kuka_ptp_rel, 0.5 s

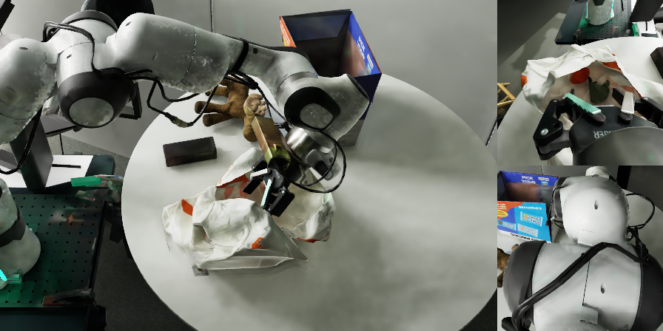R joints 7 41 5 -80 -13 81 3, 538 50 88, -59 -29 -76, -25 95 -16, 88. Camera 548 -777 1179, -1 65 -76, 100 3 1

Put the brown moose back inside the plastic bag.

PTP_REL {A1 1.88, A2 -4.83, A3 -1.29, A4 -4.26, A5 4.53, A6 7.47, A7 18.33}
GRIP(87.3)
